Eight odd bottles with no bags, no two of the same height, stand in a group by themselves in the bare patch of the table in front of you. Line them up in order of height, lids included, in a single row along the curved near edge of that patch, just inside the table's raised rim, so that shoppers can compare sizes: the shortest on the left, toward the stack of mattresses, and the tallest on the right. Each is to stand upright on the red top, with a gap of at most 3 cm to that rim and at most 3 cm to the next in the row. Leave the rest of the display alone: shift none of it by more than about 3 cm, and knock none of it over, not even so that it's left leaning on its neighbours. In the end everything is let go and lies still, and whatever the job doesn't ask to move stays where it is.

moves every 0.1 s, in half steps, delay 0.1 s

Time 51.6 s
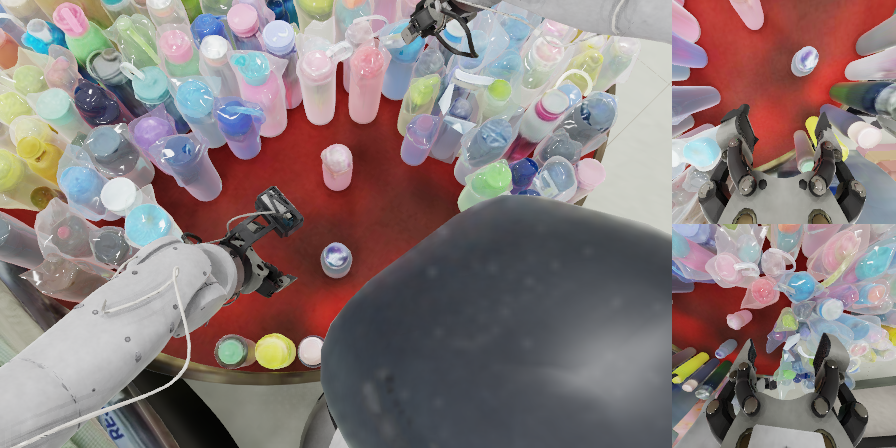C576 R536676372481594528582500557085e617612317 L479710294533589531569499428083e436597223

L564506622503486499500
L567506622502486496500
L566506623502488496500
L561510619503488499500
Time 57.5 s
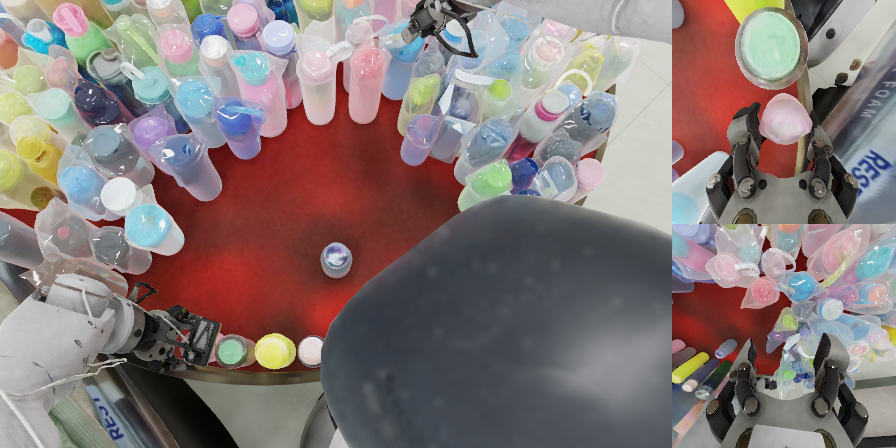C576 R536676372481594528582500557085e617612317 L442736254548586486473499404059e429614224

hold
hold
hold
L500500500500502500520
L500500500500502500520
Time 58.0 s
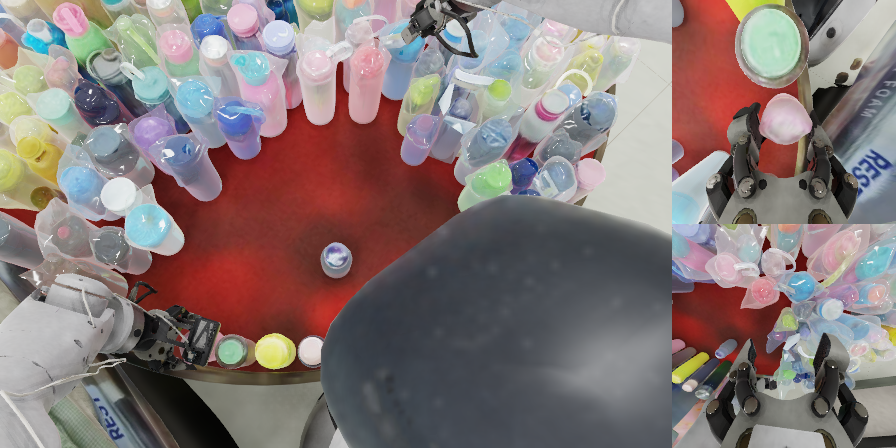C576 R536676372481594528582500557085e617612317 L442736254548587486473500404060e429613223

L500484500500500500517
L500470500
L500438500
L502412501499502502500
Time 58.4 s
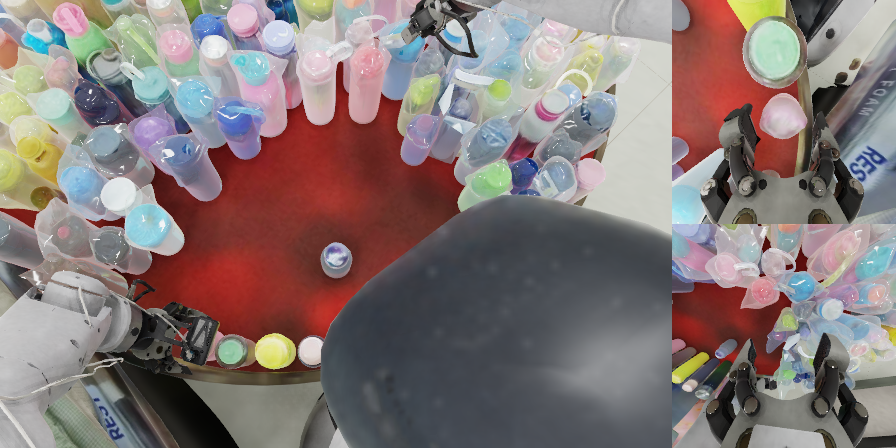C576 R536676372481594528582500557085e617612317 L443730254548586486473499404077e430608222

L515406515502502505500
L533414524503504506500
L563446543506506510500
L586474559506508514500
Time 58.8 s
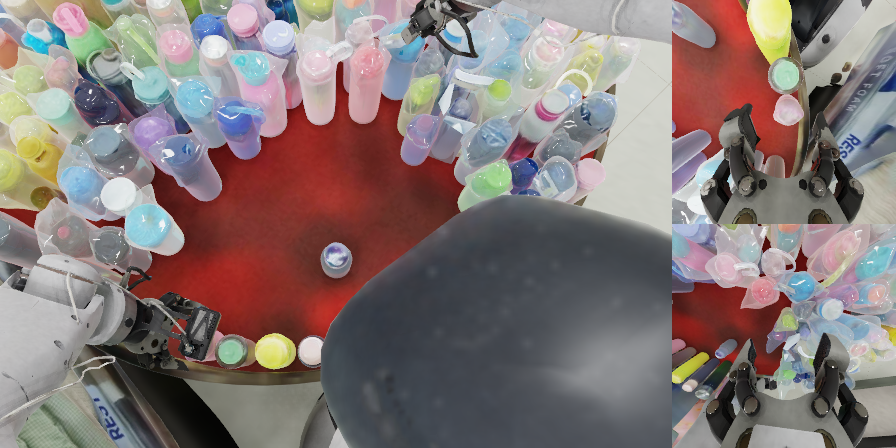C576 R536676372481594528582500557085e617612317 L448714259543589487472499404077e435596221

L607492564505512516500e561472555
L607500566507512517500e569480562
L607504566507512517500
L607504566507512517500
